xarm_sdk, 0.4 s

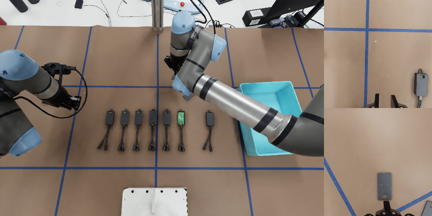R 648 -102 63, 0 0 -100, -48 -88 0, 1. L 441 338 129, 0 0 -100, -1 -100 0, 26. Camera 193 -21 796, 34 -1 -94, -1 -100 1
right.set_servo_cartesian([648.3, -102.1, 62.8, 179.9, -0.1, -28.4])
right.set_gripper_position(5)
left.set_servo_cartesian([440.7, 337.8, 129.2, -179.8, -0.2, -0.7])
left.set_gripper_position(248)

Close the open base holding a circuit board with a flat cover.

right.set_servo_cartesian([646.3, -101.1, 60.9, 179.8, -0.1, -28.5])
right.set_gripper_position(0)
left.set_servo_cartesian([440.4, 345.0, 131.6, -180.0, -0.3, -0.9])
left.set_gripper_position(252)
